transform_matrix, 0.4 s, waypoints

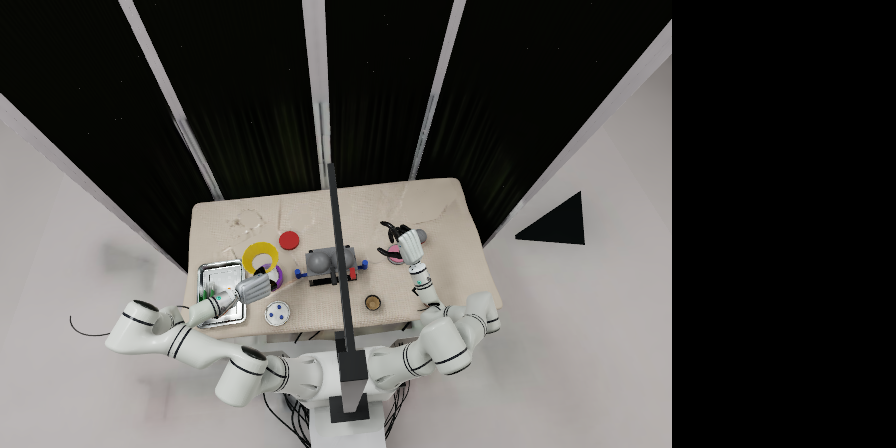R 408 -162 274, 42 90 -11, 40 -7 91, 100, tips -23 65 142, -31 150 149, -43 76 115, -55 77 96, -72 81 90. L 330 253 185, 50 0 -87, 0 -100 0, 38, tips 11 84 123, 31 116 153, 28 82 89, 43 83 79, 60 85 70. Camera -151 24 1340, 51 -3 -86, -9 -100 -2
right matrix: -0.815 0.397 0.422 0.408 0.431 -0.073 0.900 -0.162 0.388 0.915 -0.112 0.274; gripper: 0.100; thumb: -0.023 0.065 0.142; index: -0.031 0.150 0.149; middle: -0.043 0.076 0.115; ring: -0.055 0.077 0.096; little: -0.072 0.081 0.090
left matrix: 0.866 0.001 0.500 0.330 0.000 -1.000 0.003 0.253 0.500 -0.002 -0.866 0.185; gripper: 0.038; thumb: 0.011 0.084 0.123; index: 0.031 0.116 0.153; middle: 0.028 0.082 0.089; ring: 0.043 0.083 0.079; little: 0.060 0.085 0.070

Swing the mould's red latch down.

right matrix: -0.876 0.388 0.288 0.396 0.405 0.265 0.875 -0.142 0.263 0.883 -0.390 0.245; gripper: 0.106
left matrix: 0.866 0.002 0.500 0.312 0.000 -1.000 0.005 0.254 0.500 -0.004 -0.866 0.217; gripper: 0.044; index: 0.031 0.116 0.152
